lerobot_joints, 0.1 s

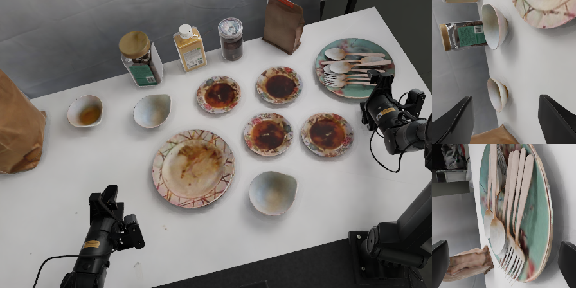R joints -12 109 -32 -19 -46 95, 398 -445 72, 88 -18 -43, -42 11 -90, 94. L joints -10 45 -9 16 -6 79, 252 252 151, 88 -17 -45, -43 14 -89, 50. Camera -19 -13 838, 44 1 -90, -23 -97 -12
{"right_j1.pos": -12.3, "right_j2.pos": 109.4, "right_j3.pos": -32.1, "right_j4.pos": -19.1, "right_j5.pos": -46.0, "right_j6.pos": 95.5, "right_grip.pos": 94, "left_j1.pos": -10.4, "left_j2.pos": 44.9, "left_j3.pos": -9.4, "left_j4.pos": 15.6, "left_j5.pos": -6.3, "left_j6.pos": 78.7, "left_grip.pos": 50}

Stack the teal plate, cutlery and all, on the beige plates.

{"right_j1.pos": -12.1, "right_j2.pos": 114.0, "right_j3.pos": -35.5, "right_j4.pos": -18.0, "right_j5.pos": -47.4, "right_j6.pos": 94.0, "right_grip.pos": 94, "left_j1.pos": -10.4, "left_j2.pos": 44.9, "left_j3.pos": -9.4, "left_j4.pos": 15.1, "left_j5.pos": -6.3, "left_j6.pos": 79.2, "left_grip.pos": 50}
